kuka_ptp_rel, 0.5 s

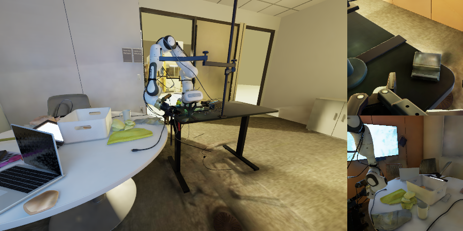R joints 6 34 16 -139 46 117 19, 185 271 142, -75 50 -42, 60 80 -12, 79. Camera 519 1218 445, -28 -91 -30, -96 29 0

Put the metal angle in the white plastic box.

PTP_REL {A1 0.42, A2 -0.09, A3 -0.35, A4 0.02, A5 0.20, A6 -0.03, A7 -0.10}
GRIP(78.8)
